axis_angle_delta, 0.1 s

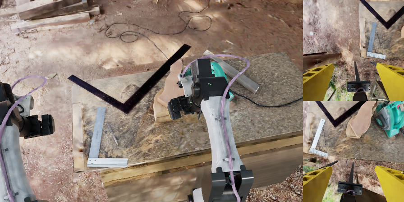R 273 -241 285, 44 7 -90, 13 -99 -2, 94. L 279 272 298, 45 -2 -89, 0 -100 3, 94. Camera -249 -9 1003, 62 -12 -77, -20 -98 0

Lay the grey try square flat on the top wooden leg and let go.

right position: 0.2 3.8 -1.3; rotation: 0.12 -0.35 0.93 8.2; gripper: 8.8
